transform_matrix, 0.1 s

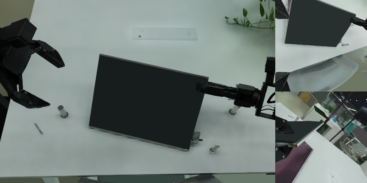R 541 -242 168, 39 88 -26, 58 -45 -67, 24. L 451 163 312, -10 -59 -80, -98 20 -2, 107. Camera 145 -3 866, 47 -4 -88, -2 -100 4
right matrix: 0.713 0.583 0.390 0.541 -0.111 -0.455 0.884 -0.242 0.693 -0.673 -0.259 0.168; gripper: 0.024
left matrix: -0.167 -0.980 -0.105 0.451 -0.781 0.196 -0.592 0.163 0.601 -0.017 -0.799 0.312; gripper: 0.107

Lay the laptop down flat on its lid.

right matrix: 0.747 0.469 0.472 0.561 -0.194 -0.525 0.829 -0.240 0.636 -0.710 -0.301 0.157; gripper: 0.040
left matrix: -0.166 -0.980 -0.111 0.449 -0.780 0.200 -0.593 0.163 0.604 -0.012 -0.797 0.312; gripper: 0.108
